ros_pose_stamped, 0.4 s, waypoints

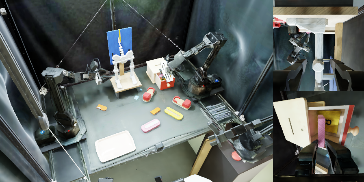R 154 -256 109, 53 -8 -84, -85 2 -53, 16. L 240 113 172, -3 -98 -21, 100 -3 0, 44. Camera -826 349 1153, 63 -26 -73, -38 -92 0
right_pose: {position: {x: 0.1540, y: -0.2561, z: 0.1095}, orientation: {x: -0.663, y: 0.694, z: -0.219, w: 0.173}}
right_gripper: {position: 0.0157}
left_pose: {position: {x: 0.2403, y: 0.1130, z: 0.1723}, orientation: {x: 0.558, y: 0.541, z: -0.451, w: 0.439}}
left_gripper: {position: 0.0439}

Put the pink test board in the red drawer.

right_pose: {position: {x: 0.1603, y: -0.2613, z: 0.0966}, orientation: {x: -0.662, y: 0.692, z: -0.227, w: 0.176}}
right_gripper: {position: 0.0000}
left_pose: {position: {x: 0.2402, y: 0.1128, z: 0.1723}, orientation: {x: 0.558, y: 0.541, z: -0.452, w: 0.438}}
